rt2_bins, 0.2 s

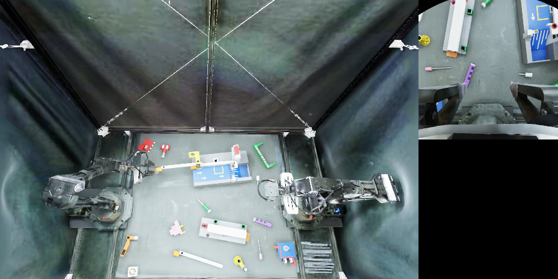R -1 -271 254, 2 29 -96, 100 0 2, 62. L 173 253 89, 7 -86 -50, 100 9 -1, 20. Camera -204 28 1219, 43 -3 -90, -1 -100 3

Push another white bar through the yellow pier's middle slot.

0 128 128 128 128 128 128 0 128 123 128 128 128 128 255
